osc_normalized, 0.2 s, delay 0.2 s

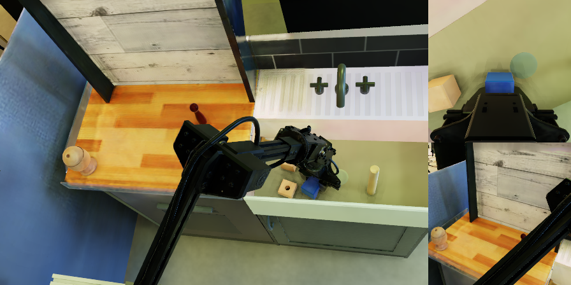R 315 -193 19, -1 0 -100, -45 -89 1, 29. Camera 31 -258 828, 38 32 -87, 19 -95 -26

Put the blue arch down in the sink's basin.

[0.003, -0.004, 0.005, 0.000, 0.000, 0.000, 1.00]
